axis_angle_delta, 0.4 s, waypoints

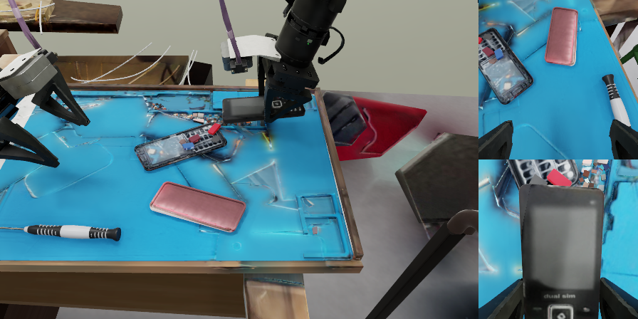R 388 -57 58, -6 31 -95, 99 16 -1, 53. L 255 207 96, -13 -75 -64, -99 15 3, 71. Camera -62 -29 429, 66 2 -75, 5 -100 2

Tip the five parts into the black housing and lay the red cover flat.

right position: -0.1 -0.1 -1.3; rotation: -0.01 0.91 0.41 2.2; gripper: 4.6
left position: -0.3 1.5 0.9; rotation: -0.10 0.59 -0.80 1.5; gripper: 7.2
